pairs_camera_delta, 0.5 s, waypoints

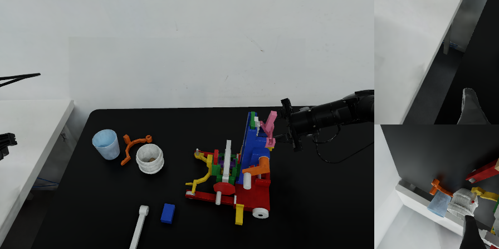R 222 21 652, -79 27 56, 14 95 -26, 40. L -373 53 442, -20 14 97, 92 -30 24, 37. Camera 635, -4 -68 -73

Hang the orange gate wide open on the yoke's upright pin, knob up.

R: position x=-22 y=-33 z=-43 rotation rx=+19.6 ry=-4.8 rz=-16.7 grip=+1 | L: position x=-1 y=+0 z=+0 rotation rx=-0.2 ry=+0.3 rz=-0.3 grip=-1
